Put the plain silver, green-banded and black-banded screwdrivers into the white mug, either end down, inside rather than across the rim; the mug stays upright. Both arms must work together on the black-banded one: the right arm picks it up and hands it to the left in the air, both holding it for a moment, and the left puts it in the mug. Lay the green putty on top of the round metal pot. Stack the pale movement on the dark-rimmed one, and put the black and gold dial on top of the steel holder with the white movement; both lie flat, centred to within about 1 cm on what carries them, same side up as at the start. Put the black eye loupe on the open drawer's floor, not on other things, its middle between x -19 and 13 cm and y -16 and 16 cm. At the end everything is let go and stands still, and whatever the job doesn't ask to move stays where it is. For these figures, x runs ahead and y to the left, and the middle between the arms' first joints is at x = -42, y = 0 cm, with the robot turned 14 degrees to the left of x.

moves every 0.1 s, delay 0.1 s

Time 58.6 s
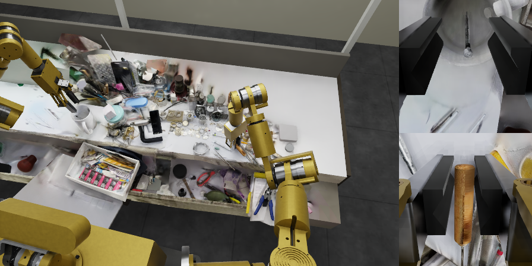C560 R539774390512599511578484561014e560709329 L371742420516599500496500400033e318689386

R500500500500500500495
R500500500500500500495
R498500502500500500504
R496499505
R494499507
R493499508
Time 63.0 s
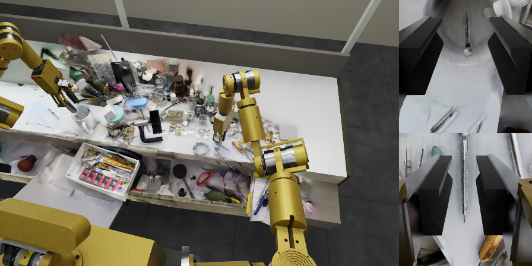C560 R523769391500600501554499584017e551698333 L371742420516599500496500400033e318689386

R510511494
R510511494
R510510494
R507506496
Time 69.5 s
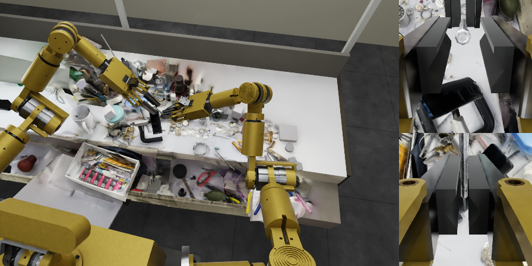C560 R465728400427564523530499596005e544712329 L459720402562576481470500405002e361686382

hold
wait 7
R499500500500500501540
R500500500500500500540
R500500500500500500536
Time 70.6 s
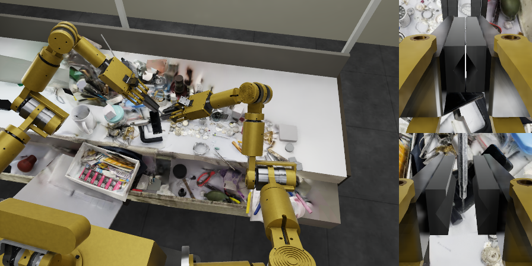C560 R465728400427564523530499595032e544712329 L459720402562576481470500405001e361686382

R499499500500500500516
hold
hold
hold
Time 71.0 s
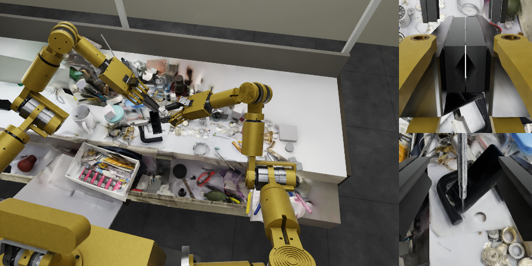C560 R465728400427564523530499595047e544712329 L459720402562576481470500405000e359685383

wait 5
L489501505500499502500e495497502
L458502519503497507500e480492507
L419503535506494513500e461487513
L386504543507491519500e446483514
L364504541506488522500e436481511
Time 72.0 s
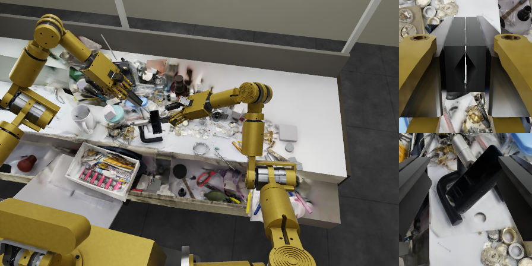C560 R465728400427564523530499595047e544712329 L429723413547588490476501403001e347681386

L356502532504487523500e433482506
L363501519502487521499e437485501
L389499508501489517499e449490497
L432499502500493510499e469494497
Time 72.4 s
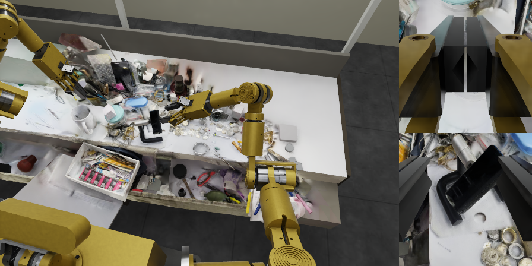C560 R465728400427564523530499595047e544712329 L375724421519598499492500400001e326676388

L473499501500497504499e487497498
L494499501
hold
hold
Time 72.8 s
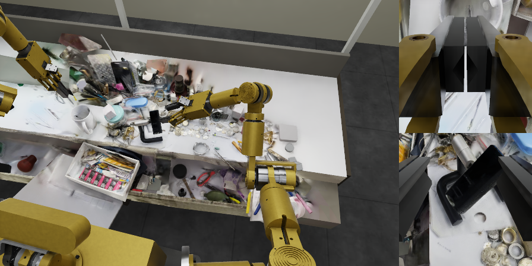C560 R465728400427564523530499595047e544712329 L368723421515599499495500400001e319675387

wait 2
L504519502e496512499
L511560504e488536496
L511592498e481553492
L504581491e482545490
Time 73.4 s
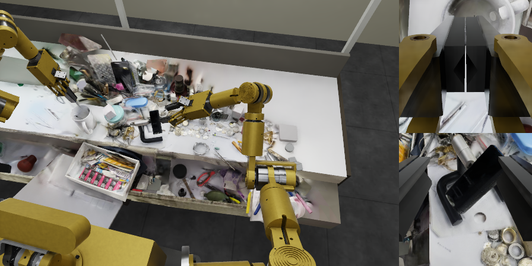C560 R465728400427564523530499595047e544712329 L373743422517599500495501400001e317683386

L497540490e491521494
L497510497
hold
hold
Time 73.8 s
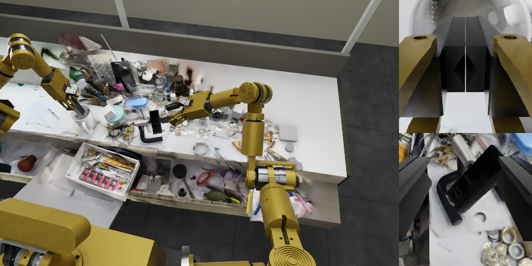C560 R465728400427564523530499595047e544712329 L373753420515599498495499400000e314691384

hold
L500500500500500500517
L500500500500500500517
L500500500500500500514
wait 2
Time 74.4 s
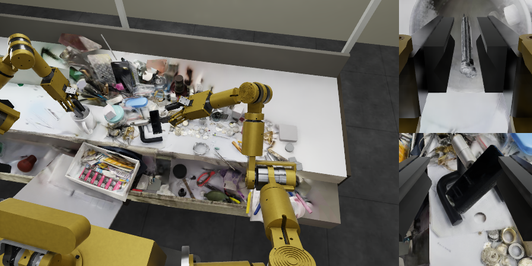C560 R465728400427564523530499595047e544712329 L373753420515599498495499400016e314691384

hold
hold
L500497500
L499493500
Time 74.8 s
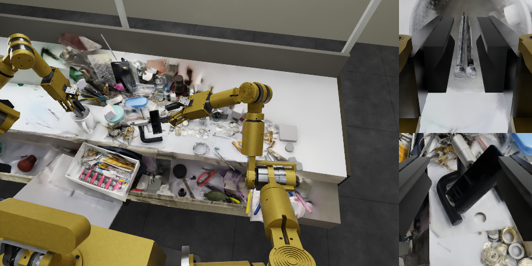C560 R465728400427564523530499595047e544712329 L373753420515599499495500400016e314691384

L499491500
L499491500
L499490500500500500518
L499488501500500500518
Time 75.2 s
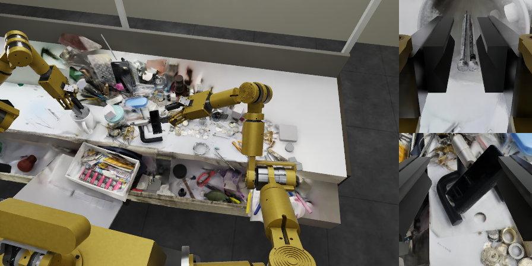C560 R465728400427564523530499595047e544712329 L372750421515599499495500400019e314689385

L499487501500500500511
L499486500
L499486500
L499487501
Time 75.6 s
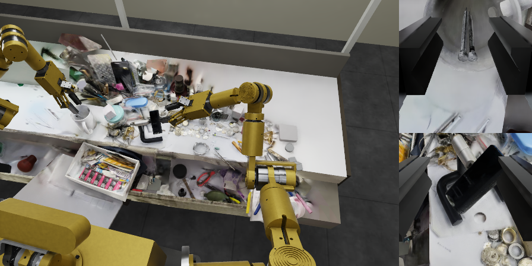C560 R465728400427564523530499595047e544712329 L371744421515599499495500400033e315686385

L499492501
L500497500
hold
hold
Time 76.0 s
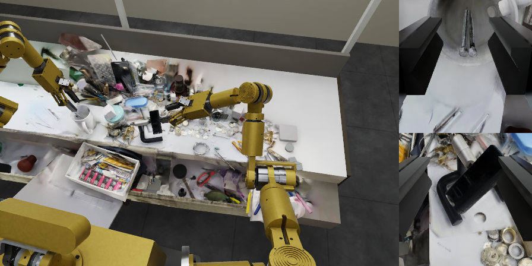C560 R465728400427564523530499595047e543712329 L371742421515599499495500400033e315685386

hold
R501502500499501500500e500502499
R505506503496504499500e498502499
R509512506493509497500e496500500
R513517507490513496500e494499500
R517521508487515496500e492498501
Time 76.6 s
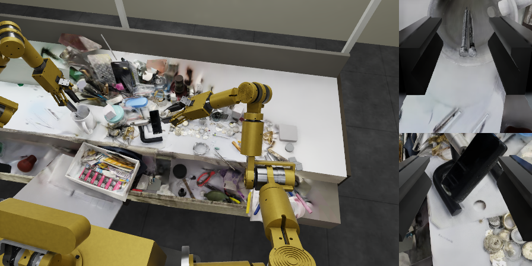C560 R469733402433570525542508590047e542712329 L371742421515599499495500400033e315685386

R521524508484519495500e490496501
R525526507483523494500e488495501
R528527505482525494500e487495501
R531528501481527493500e487494501
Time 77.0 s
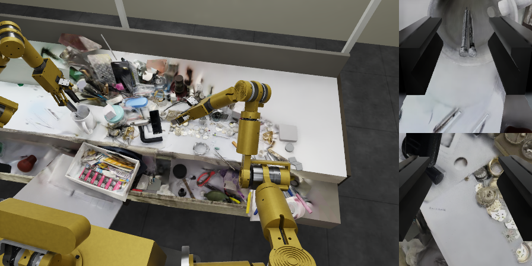C560 R481745405448582526571524566047e538710329 L371742421515599499495500400033e315685386

R534526498481529493500e487493501
R535524495482530492500e486493501
R535523490483531492500e485493500
R534520486484531492500e486494500
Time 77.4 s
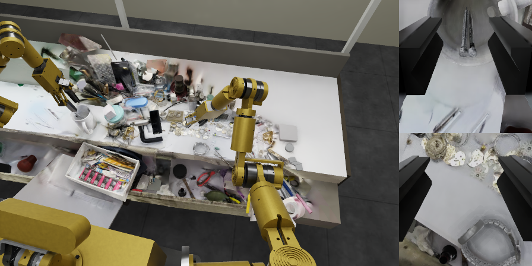C560 R497757403470593520595527518047e532707330 L371742421515599499495500400033e315685386

R533517483485531492500e487493500
R531513482487529492500e487493500
R528510481489527492500e488493500
R524507481490525492500e489494500
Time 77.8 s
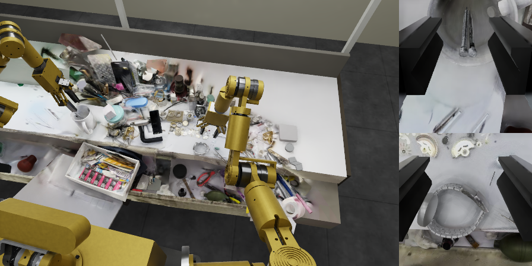C560 R510763396487598511595516474047e528705330 L371742421515599499495500400033e315685386

R520504483492521493500e491494500
R516502485494517495500e493496500
R510502489496512496500e495498499
R506501494498506498500e497498500
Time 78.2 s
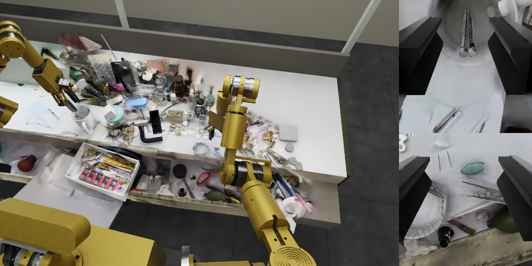C560 R519765389498600502584503446047e524703330 L371742421515599499495500400033e315685386

R501500498e499499500
hold
hold
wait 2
R500503500500500500486
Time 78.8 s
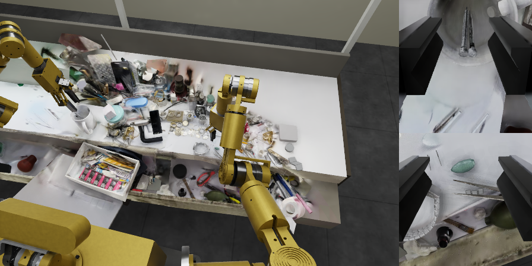C560 R520765388499600501582501443047e524703329 L371742421515599499495500400033e315685386

R500505499500500500486
R500506499500500500490
R500506499
R499505499
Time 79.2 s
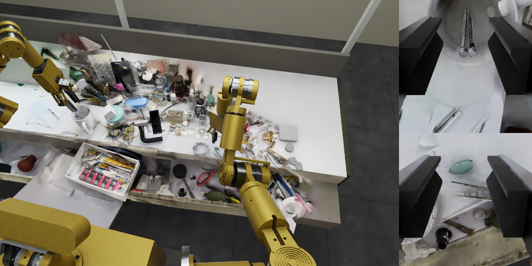C560 R520767388499600501582501442032e524704329 L371742421515599499495500400033e315685386

R499505500
R499505500e508503501
R500504499e509503501
R504504500
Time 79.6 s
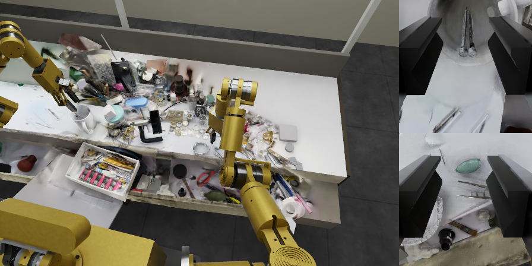C560 R519768388499600501582502443032e524706329 L371742421515599499495500400033e315685386

R501503500
R500502500
R500502500
R500503500
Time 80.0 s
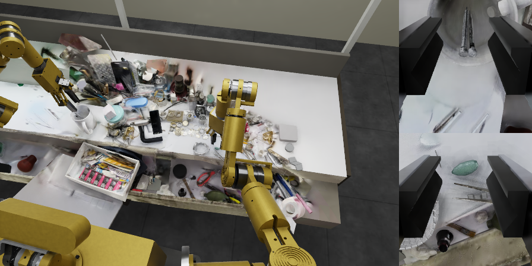C560 R519769388499600501582501443032e525707329 L371742421515599499495500400033e315685386

R500503499
R500503499
R500503500e507501501
R500502500e507501501
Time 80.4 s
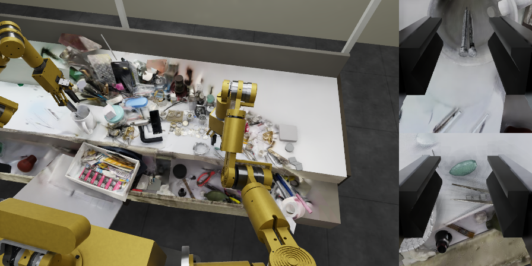C560 R518771388499600501582502443032e526707328 L371742421515599499495500400033e315685386

R503503500
R501503500
R500502500
R500502500
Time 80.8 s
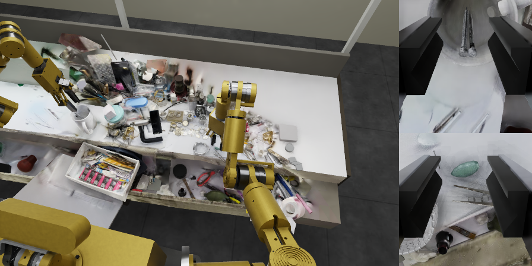C560 R519771388499600501582501443032e527708328 L371742421515599499495500400033e315685386

R500502500
hold
hold
hold
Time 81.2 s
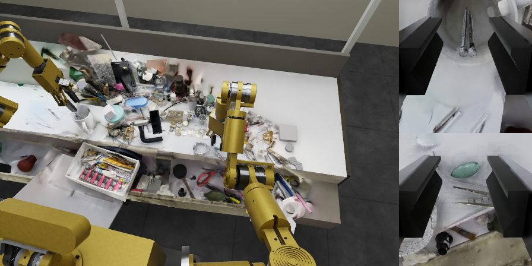C560 R519772388499600501582501443032e527709328 L371742421515599499495500400033e315685386

hold
R500504500
R500508500
R500508499
R501506499
R501503500500499500477
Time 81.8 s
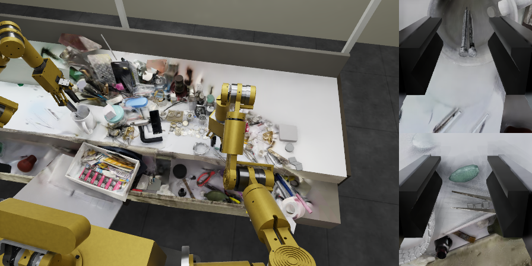C560 R519775388499600501582501443032e527710328 L371742421515599499495500400033e315685386

R500501500500499500477
R500500500500500500487
R500500500500500500494
R500500500500500500494
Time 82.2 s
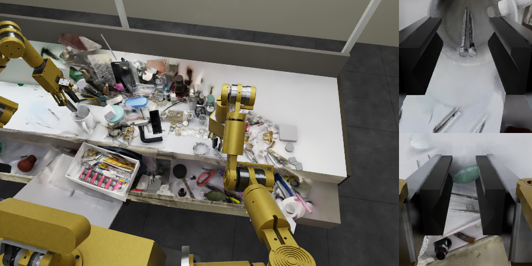C560 R519775388499600501582501443016e527710328 L371742421515599499495500400033e315685386

R500500500500500500494
R500495500
R500489500
R500486500
R500485501
R500485501
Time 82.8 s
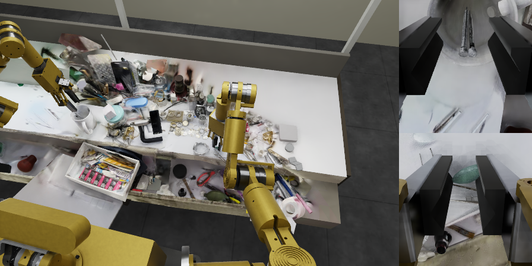C560 R519771387499600500582501443016e527708328 L371742421515599499495500400033e315685386

R500486501
R500486501e505490505
R500485501e506490505
R502491502
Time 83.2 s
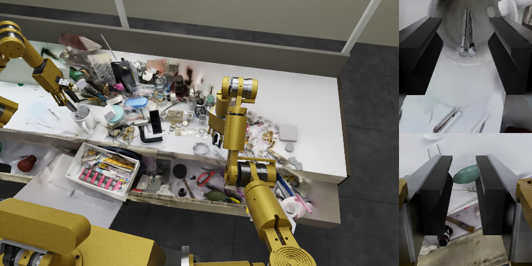C560 R519766387499600501582501443016e528705330 L371742421515599499495500400033e315685386

R501497501
hold
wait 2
R507500503500497500490e507498502
R527499506500490499490e525499506
